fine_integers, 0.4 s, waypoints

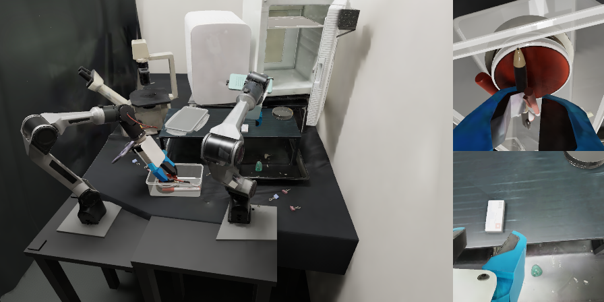R 268 -302 227, 65 -4 -76, -7 -100 -1, 53. L 121 -7 49, -2 -44 -90, 98 -21 8, 18. Camera -714 -240 786, 81 2 -58, 3 -100 1
26770,-30213,22699,29292,-1035,10863,5322,12131,-657,4863,21663,17244,-4148,1847

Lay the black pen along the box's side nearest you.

26674,-30153,22752,29273,-916,10914,5363,12142,-1057,5464,21614,17164,-4249,1916
